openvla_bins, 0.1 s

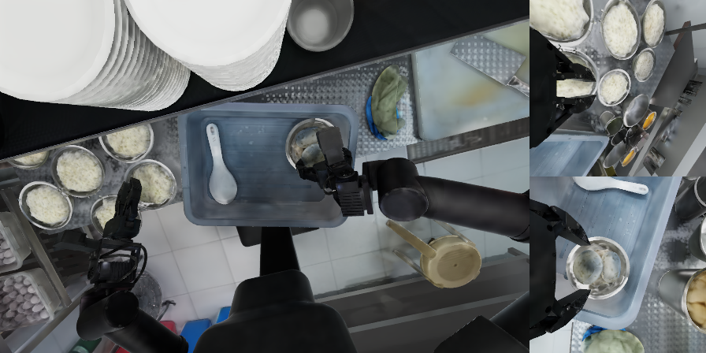R 159 -64 704, -7 -39 92, 95 -32 -7, 99. L -399 23 686, -11 -86 50, 83 -36 -44, 32. Camera 805, 0 23 -97

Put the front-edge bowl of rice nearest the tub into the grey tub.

137 129 115 128 128 127 243 129 140 133 124 145 113 74
